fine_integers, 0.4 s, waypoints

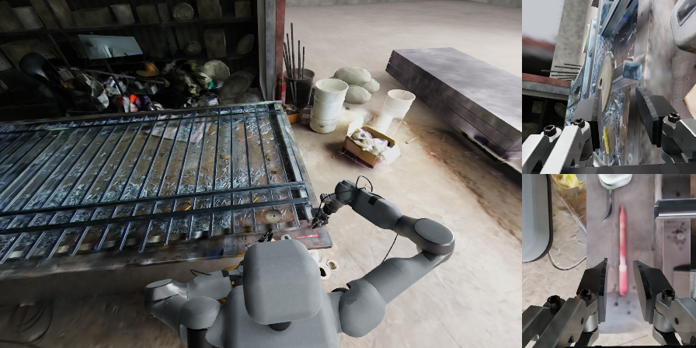R 445 -268 136, 0 34 -94, 100 0 0, 24. L 461 -38 83, 84 -51 -18, -30 -18 -94, 29. Camera -120 38 1153, 70 -4 -71, -9 -100 -3
44452,-26794,13562,-20269,-20332,-3611,2431,46074,-3818,8308,-13178,16578,-16544,2901

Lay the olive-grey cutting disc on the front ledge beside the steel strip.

44457,-26790,13567,-20257,-20331,-3596,2464,47733,-2477,8216,-10147,16636,-15444,2170
